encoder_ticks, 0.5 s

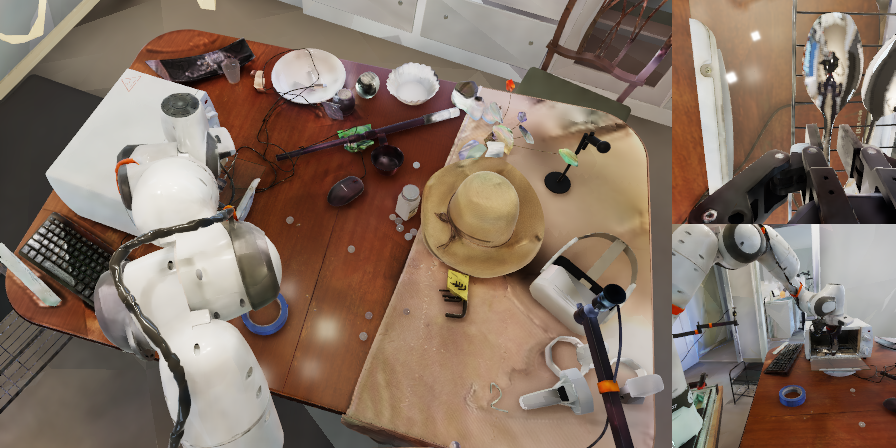R joints 18 39 -1 -94 9 139 32, 671 230 91, 4 13 -99, 36 92 14, 16. Camera 49 -91 1114, 46 -1 -89, -1 -100 0
2255,2497,2038,974,2155,3631,2408,16

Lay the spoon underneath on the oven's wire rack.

2259,2505,2035,980,2152,3640,2416,0
